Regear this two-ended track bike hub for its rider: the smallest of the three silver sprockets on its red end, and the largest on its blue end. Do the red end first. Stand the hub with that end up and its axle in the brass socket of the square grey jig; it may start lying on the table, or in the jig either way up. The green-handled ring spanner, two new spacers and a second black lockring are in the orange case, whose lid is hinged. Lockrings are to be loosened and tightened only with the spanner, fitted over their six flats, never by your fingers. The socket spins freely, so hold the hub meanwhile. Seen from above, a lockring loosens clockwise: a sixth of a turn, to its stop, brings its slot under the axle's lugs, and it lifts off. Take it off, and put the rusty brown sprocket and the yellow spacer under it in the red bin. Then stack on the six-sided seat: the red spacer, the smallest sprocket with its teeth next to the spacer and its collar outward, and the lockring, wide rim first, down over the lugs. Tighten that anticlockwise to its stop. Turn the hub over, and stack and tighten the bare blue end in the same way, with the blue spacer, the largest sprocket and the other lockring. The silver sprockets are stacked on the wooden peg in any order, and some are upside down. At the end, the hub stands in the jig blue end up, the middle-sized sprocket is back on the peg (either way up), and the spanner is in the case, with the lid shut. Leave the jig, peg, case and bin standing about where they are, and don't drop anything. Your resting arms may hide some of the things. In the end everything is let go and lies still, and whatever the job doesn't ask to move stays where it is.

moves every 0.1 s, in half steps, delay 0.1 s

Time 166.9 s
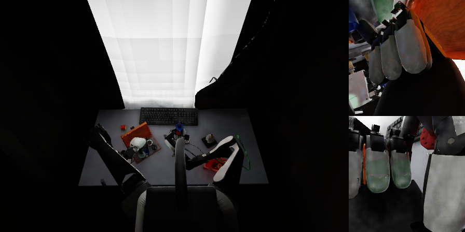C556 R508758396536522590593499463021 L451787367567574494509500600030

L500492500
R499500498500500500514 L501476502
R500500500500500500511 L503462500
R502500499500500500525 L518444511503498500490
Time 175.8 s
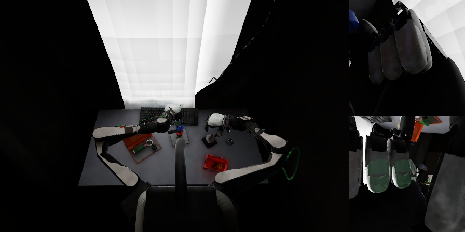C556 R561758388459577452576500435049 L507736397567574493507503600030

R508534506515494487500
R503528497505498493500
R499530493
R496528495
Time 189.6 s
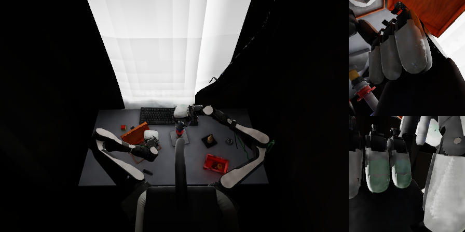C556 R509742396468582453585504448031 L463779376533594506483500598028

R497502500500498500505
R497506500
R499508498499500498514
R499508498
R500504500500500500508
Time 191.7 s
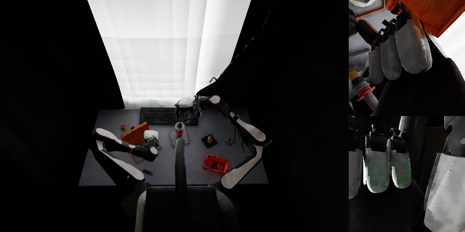C556 R512734401451558435582504442041 L464779376533594506483500598028

R517534514469508519505
R516534513469508519506
R516536513470508520506
R518538511471510519506
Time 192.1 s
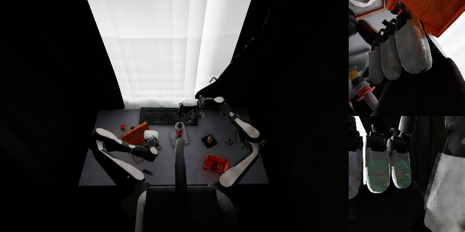C556 R515739403441537428578503438042 L464779376533594506483500598028

R516540510473510520505
R514542507473510520506
R511544504473508520506
R506546498474508522506
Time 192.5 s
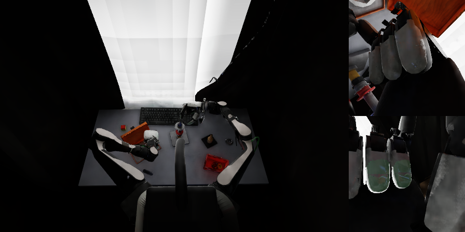C556 R518746405432515428573502432043 L464779376533594506483500598028

R502546496476510521505
R499548493476510521505
R498544491477508519505
R495534491485506513505
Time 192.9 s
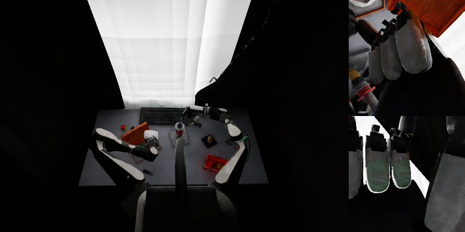C556 R518753405427493432568501427044 L464779376533594506483500598028

R490526488489504509505
R490516488492502506505
R491512489494502508505
R491512489495502507505
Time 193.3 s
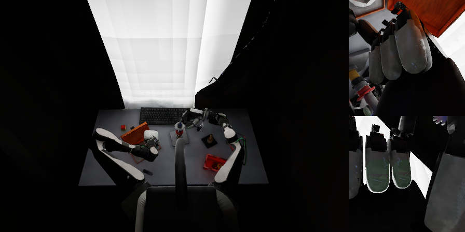C556 R517757403426483435566500425045 L464779376533594506483500598028

R494510492
R491506489497500503500
R488502489
R490502488
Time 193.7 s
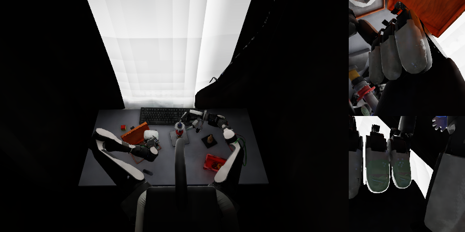C556 R515758402426480436566501424045 L464779376533594506483500598028

R496502493
hold
R504498502
hold
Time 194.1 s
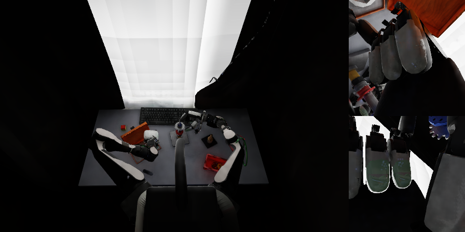C556 R514759400427479435566501425045 L464779376533594506483500598028

hold
hold
hold
R496500498 L507490505500504500490
R493500495 L515480508498508501490
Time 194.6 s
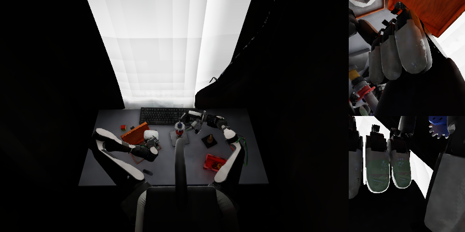C556 R514758400427479435566501425045 L464779376533594506483500599028

R485500489 L530460517497516500490
R481500484499502498500 L541444523497520500490
R486498486 L534454521500516497490
R484496485 L535452520500516497490
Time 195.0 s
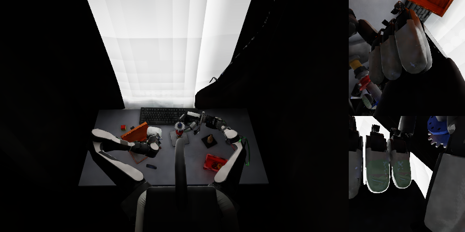C556 R511759398426480436565500424045 L469772379532595500494502600028

R483498486 L535448517497520500490
R486498486 L538448520499518496490
R488498489 L537446521499520496490
R491496492 L538442520499522498490
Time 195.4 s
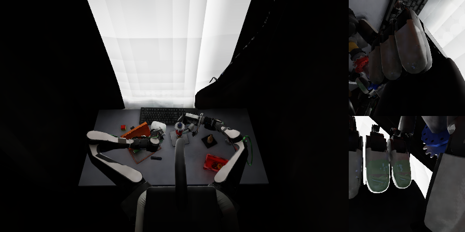C556 R509759396426480436565500424045 L475763382531595494507504600028

R493498495 L538444520500520494490
R497498497498500501463 L541442520500522494490
R499498498500500500463 L538440520500524497490
R500498500500500500473 L534448521500518494490
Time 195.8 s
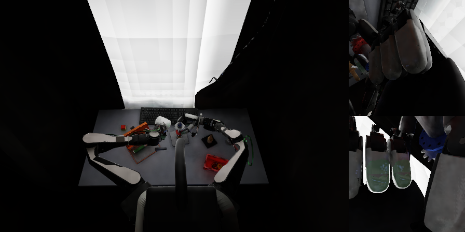C556 R508759395426479436565500424031 L481753384528595488524505597028

R500498500500500500490 L537446521500520494490
R500500500500500500492 L538442520499524496490
R500500500500500500492 L531454518500518494490
R500500500500500500492 L535452517501520492490
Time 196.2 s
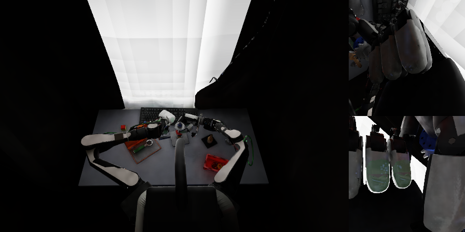C556 R508759395426479436565500424022 L487743388527595484538504592028

L540446516500526494490
L533456514501516492490
L539458515501518492490
L539460515500526497490
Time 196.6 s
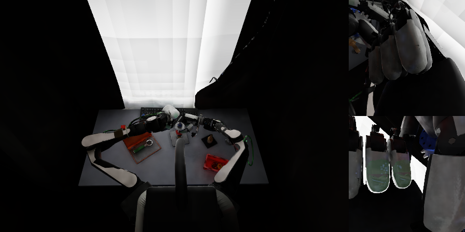C556 R508759395426479436565500424022 L493735391527594481551503586028

L534464516500518494490
L539470515499516493490
L536480511500518497490
L536480511499518496490
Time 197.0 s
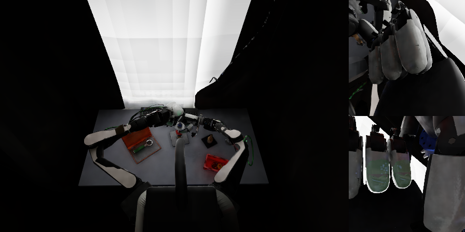C556 R508759395426479436565500424022 L498729393525594478562502578028

L531484508499514496490
L525490508499510496490
L522496508500510497490
L521498506500510497490
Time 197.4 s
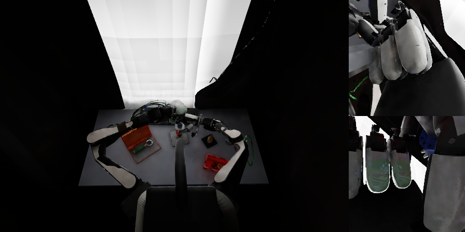C556 R508759395426479436565500424022 L503727395525594475569501572028

L519498504499508498490
L518500506499508498490
L514500504
L510504502
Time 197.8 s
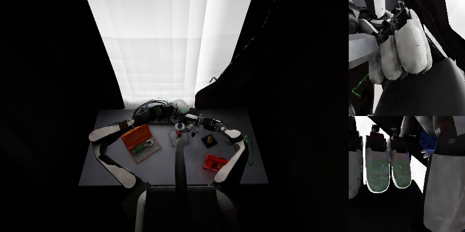C556 R508759395426479436565500424022 L506727396524593474573500568028

L508508501500504500490
L506506500
L504502502
hold
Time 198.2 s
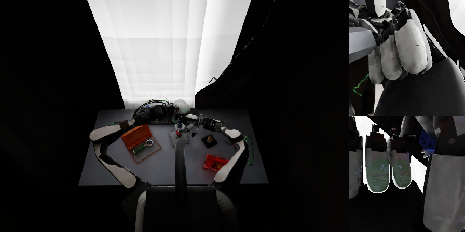C556 R508759395426479436565500424022 L507727396524593473575500567028

hold
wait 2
L502502499500496500490
L502504499501490502490
L500506500504482505490
